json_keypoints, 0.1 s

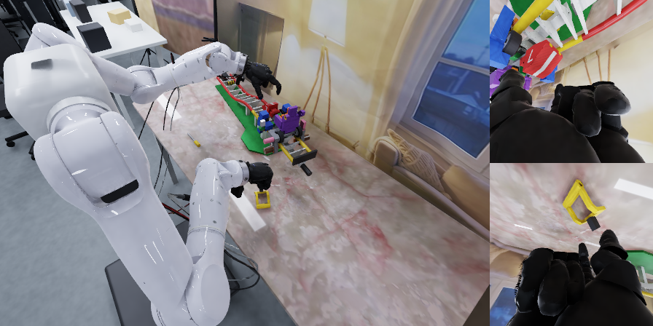R 387 -167 95, 20 36 -91, -88 48 -1, 30, tips -17 -131 180, -14 -173 183, -18 -134 104, -4 -136 98, 14 -135 95. L 623 84 237, -12 -68 -72, 98 -19 2, 58, tips -11 115 200, -5 191 190, 1 131 108, 14 131 99, 30 132 94. Camera 39 -550 773, 39 54 -75, 81 -59 0
{"right": {"points": [362.5, -209.3, 204.9, 408.5, -178.5, 95.6, 365.0, -154.7, 95.2], "thumb": [-16.6, -130.7, 179.7], "index": [-14.5, -172.7, 183.2], "middle": [-17.8, -134.1, 104.3], "ring": [-4.1, -136.1, 98.0], "little": [13.5, -134.6, 95.1]}, "left": {"points": [636.9, 166.0, 323.5, 661.2, 76.6, 237.8, 584.2, 91.6, 236.2], "thumb": [-11.2, 114.9, 200.4], "index": [-4.6, 190.6, 189.5], "middle": [0.9, 130.6, 108.2], "ring": [14.0, 130.7, 98.6], "little": [30.2, 131.7, 94.0]}}

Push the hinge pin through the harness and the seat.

{"right": {"points": [362.2, -215.5, 197.7, 408.3, -185.4, 88.3, 366.5, -161.1, 88.1], "thumb": [-17.1, -130.1, 180.0], "index": [-14.4, -172.6, 183.2], "little": [13.6, -134.6, 95.3]}, "left": {"points": [636.6, 166.1, 323.5, 662.0, 76.5, 237.9, 583.5, 91.7, 236.1], "thumb": [-10.7, 114.8, 200.5], "index": [-4.1, 190.1, 189.4]}}
